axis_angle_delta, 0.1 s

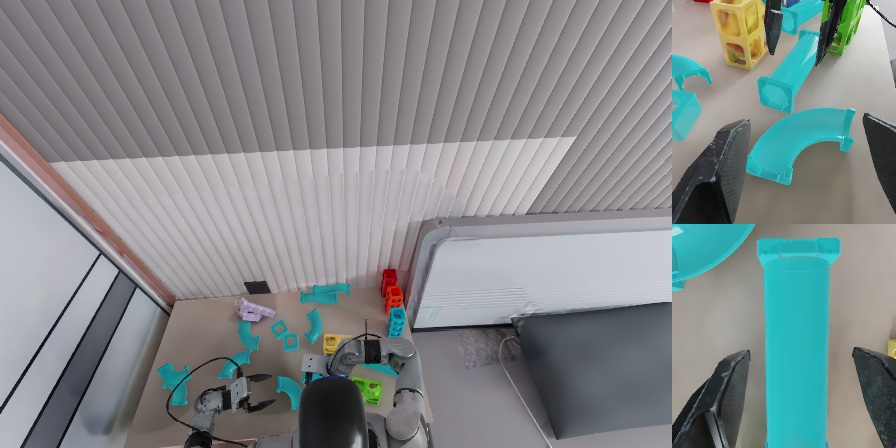R 207 39 46, 8 37 -92, 97 -23 0, 56. L 176 193 95, 19 -93 -31, -98 -20 0, 59. Camera -47 -11 1051, 66 -4 -75, -10 -99 -3

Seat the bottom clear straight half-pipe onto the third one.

right position: -0.1 -0.1 1.7; rotation: 0.99 -0.10 0.02 2.6; gripper: 5.7
left rotation: -0.40 -0.92 -0.03 0.1; gripper: 6.0
